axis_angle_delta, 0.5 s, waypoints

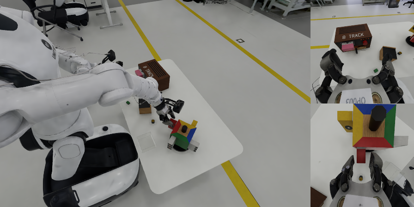R 544 -176 128, 40 -50 -77, -78 -63 0, 47. L 399 239 220, 95 -10 -29, -10 -99 0, 120. Camera 281 -559 865, 24 57 -78, 92 -39 0

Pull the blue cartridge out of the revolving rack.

right position: -3.3 -4.3 4.0; rotation: 0.14 0.22 0.97 28.3; gripper: 4.8
left position: 0.0 0.0 0.0
